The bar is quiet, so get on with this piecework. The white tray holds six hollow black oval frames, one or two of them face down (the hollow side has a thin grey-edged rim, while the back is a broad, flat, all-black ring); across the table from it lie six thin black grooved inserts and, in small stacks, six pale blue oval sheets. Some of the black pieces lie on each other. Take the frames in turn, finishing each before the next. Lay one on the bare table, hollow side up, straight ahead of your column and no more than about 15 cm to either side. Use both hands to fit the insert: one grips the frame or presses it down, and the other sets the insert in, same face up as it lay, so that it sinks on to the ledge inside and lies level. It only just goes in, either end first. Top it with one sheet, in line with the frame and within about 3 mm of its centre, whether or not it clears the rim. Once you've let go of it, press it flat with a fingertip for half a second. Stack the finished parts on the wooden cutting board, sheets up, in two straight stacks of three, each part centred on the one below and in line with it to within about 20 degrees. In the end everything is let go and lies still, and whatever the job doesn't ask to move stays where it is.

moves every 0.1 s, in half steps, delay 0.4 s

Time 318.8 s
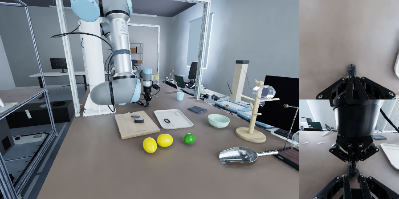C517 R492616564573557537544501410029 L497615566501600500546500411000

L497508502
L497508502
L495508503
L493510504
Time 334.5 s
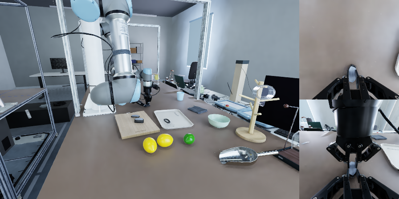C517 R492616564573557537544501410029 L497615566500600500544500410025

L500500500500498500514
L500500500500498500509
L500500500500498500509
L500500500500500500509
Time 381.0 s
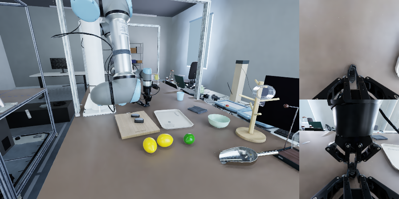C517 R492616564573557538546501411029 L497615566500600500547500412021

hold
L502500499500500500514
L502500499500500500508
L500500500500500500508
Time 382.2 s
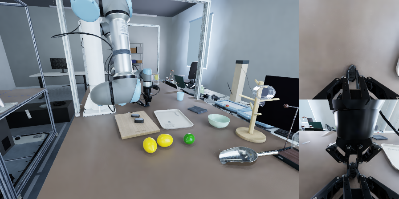C517 R492616564573557538546501411029 L497615566500600500547500412029

L503502501
L503504498
L505506497
L505506497
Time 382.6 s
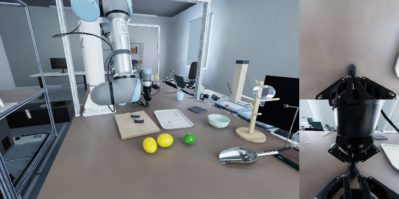C517 R492616564573557538546501411029 L497614566500600500547500412000

L505508497
L503506498
L502506499
L498506501
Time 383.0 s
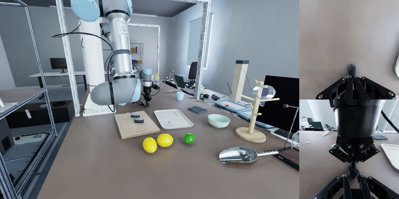C517 R492616564573557538546501411029 L497615565500600500547500412000

L497506502
L497506502
L496506505
L494508506
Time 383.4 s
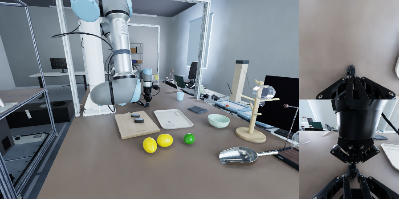C517 R492616564573557538546501411029 L497616565500600500547500412000

L494508506
L494508506
L494508506
L496506505
L497506502
L497504502
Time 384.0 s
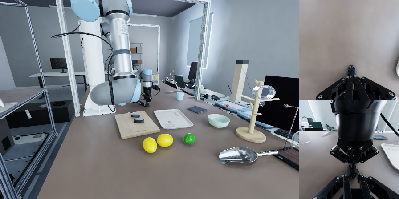C517 R492616564573557538546501411029 L497616566500600500547500412000

L497504502
L497504502
L497504502
L497504502
L497504502
L497502502
L497502502
L497502502
L497502502
L497502502
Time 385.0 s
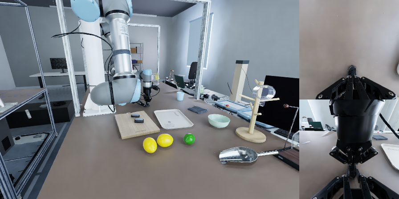C517 R492616564573557538546501411029 L497617566500600500547500412000

L498492501
L500482500
L501470502500498500534
L501460502500498500534
L503454505500498500534
L504456507500498500533
L504466507500500500520
L505476504500500500506
L505486504
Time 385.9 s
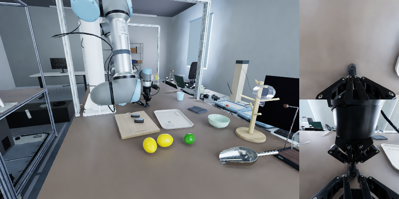C517 R492616564573557538546501411029 L496614566500600500547500412007

L504492502
L504494502
L504496502
L504496502
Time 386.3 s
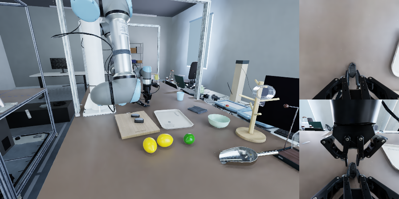C517 R492616564573557538546501411029 L496610566500600500548500412033

L504498502
hold
hold
hold
hold
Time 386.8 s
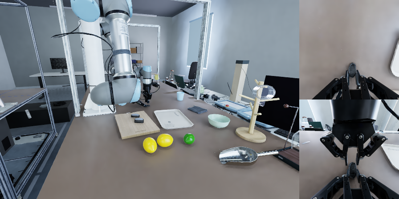C517 R492616564573557538546501411029 L497609567500600500547500412033

hold
L504502514
L517510555500508500500
L533518622502516499500
L550526698503526501500
L559526772503536501500
L549520731503530501500
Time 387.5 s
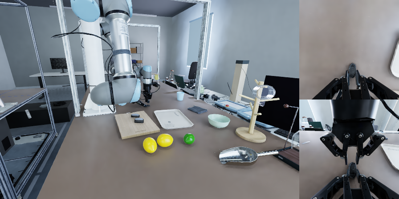C517 R492616564573557538546501411029 L497609568500600500547500412033

L547514775501536502500
L531508705501526502500
L527502754500532500500
L517492795500538500500
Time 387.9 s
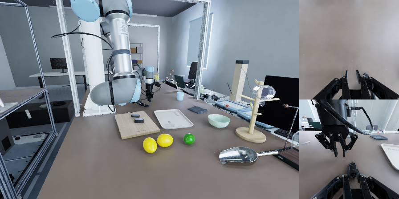C517 R492616564573557538546501411029 L503612592500600501537501407033

L510490745500530500500
L499482773498534501500
L486474775497536499500
L485478718497528499500
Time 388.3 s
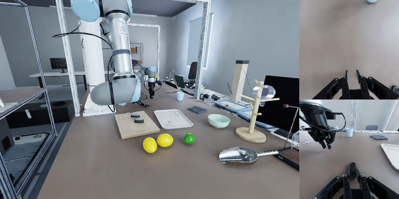C517 R492616564573557538546501411029 L507613617499600502527502404033

L476472714497528499500
L473472686497524499500
L474476652497520499500
L480482607499514498500
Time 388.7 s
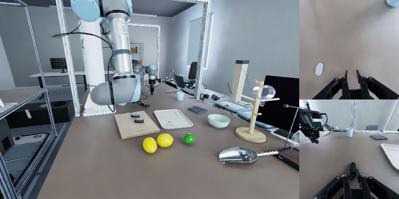C517 R492616564573557538546501411029 L508611653500600501511501401033

L488488565499510498500
L493494535
L496496516
L497498507
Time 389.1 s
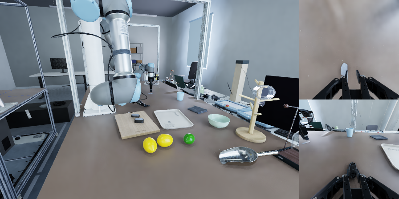C517 R492616564573557538546501411029 L505609672500600500502500400033

hold
hold
hold
hold
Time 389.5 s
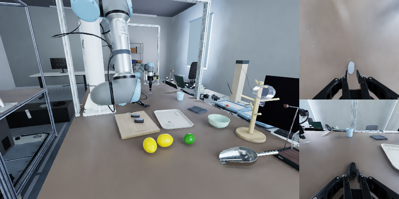C517 R492616564573557538546501411029 L504608678500600500499500400033

hold
L504512500
L506524499
L509534499
L511540498
L510542497
L508540498
L508538498
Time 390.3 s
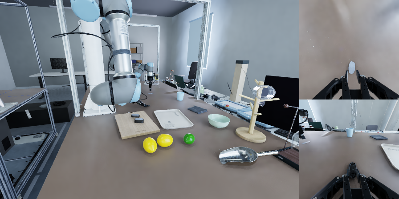C517 R492616564573557538546501411029 L504608679501600500499500400033

L505532497
L505526497
L502522496
L502518496
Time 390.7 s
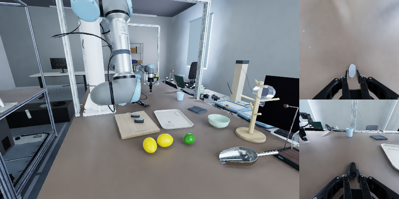C517 R492616564573557538546501411029 L505613679501600500499500400033

L501514497
L501510497
L501508497
L501506497501500502466
